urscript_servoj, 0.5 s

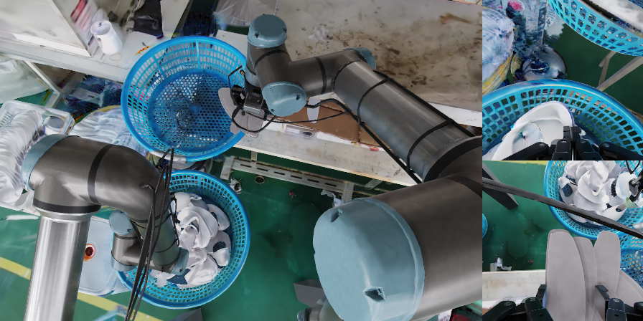R joints 91 -71 101 -119 -87 30, 566 -143 -5, -2 6 -100, 48 87 4, 58. L joints 64 -23 132 -227 -92 155, 491 206 -331, 42 -24 -88, -8 -97 22, 4. Camera 146 -13 779, 34 -7 -94, -23 -97 -1
servoj([1.5911, -1.2391, 1.7704, -2.0768, -1.5105, 0.5291]) # right
rq_move(88) # right
servoj([1.1159, -0.4098, 2.2960, -3.9603, -1.5976, 2.7100]) # left
rq_move(243) # left

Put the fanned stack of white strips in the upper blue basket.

servoj([1.7864, -0.8069, 1.4237, -2.1932, -1.5320, 0.4657]) # right
rq_move(118) # right
servoj([1.1505, -0.0625, 2.0775, -4.0809, -1.6648, 2.7311]) # left
rq_move(255) # left
